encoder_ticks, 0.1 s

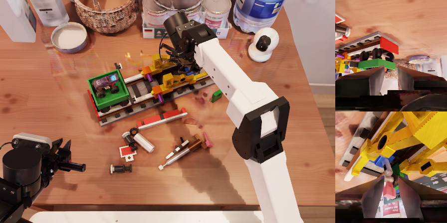R joints 27 143 136 -62 18 52, 517 -77 92, 44 -10 -89, 43 90 11, 20. L joints -22 31 22 -27 -8 -7, 229 240 130, 80 -13 -58, 17 99 0, 20. Camera 3 -4 784, 45 -2 -90, 2 -100 3
2350,3671,3595,1339,2258,2635,20,1794,2400,2299,1745,1952,1971,20

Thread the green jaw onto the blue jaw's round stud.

2352,3704,3648,1295,2281,2654,19,1794,2400,2299,1745,1952,1971,20
